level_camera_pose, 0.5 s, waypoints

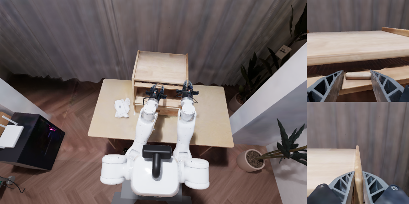R 249 901 679, 10 7 99, 100 -1 -10, 13. L 54 946 674, 27 19 94, 96 0 -28, 42. Camera 1286, 1 87 50, 100 -1 0
R562725420510507599600499490013 L514737419527519594596500472042

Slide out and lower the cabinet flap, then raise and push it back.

R562725420510507599600499490000 L513737409527519594596500472000
